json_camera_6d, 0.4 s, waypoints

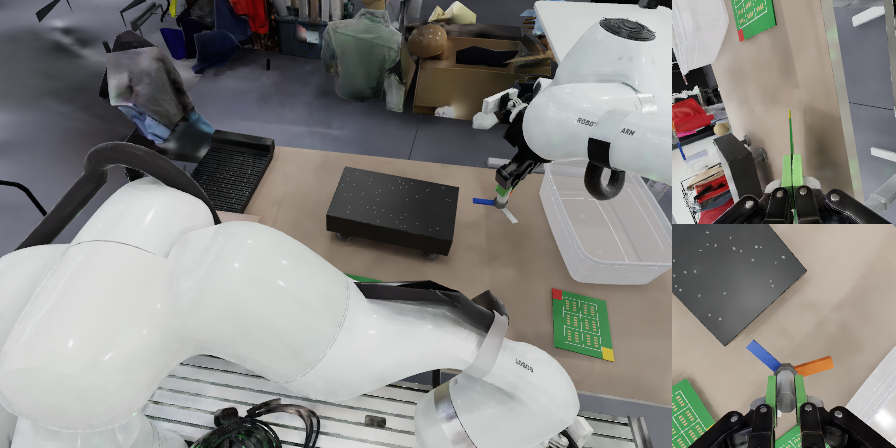R 334 -73 832, -12 51 85, 82 -44 38, 19. L 277 245 742, 28 -21 94, -19 94 27, 3. Camera 798, 0 -65 -76
{"right": {"position": [0.334, -0.073, 0.832], "rotation": [-0.564, -0.739, 0.368, 0.817, -0.435, 0.378], "gripper": 0.019}, "left": {"position": [0.277, 0.245, 0.742], "rotation": [0.941, 0.256, -0.223, -0.195, 0.944, 0.265], "gripper": 0.003}}

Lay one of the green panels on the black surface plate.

{"right": {"position": [0.334, -0.073, 0.832], "rotation": [-0.563, -0.740, 0.368, 0.818, -0.435, 0.377], "gripper": 0.000}, "left": {"position": [0.277, 0.213, 0.711], "rotation": [0.940, 0.263, -0.219, -0.203, 0.944, 0.262], "gripper": 0.000}}
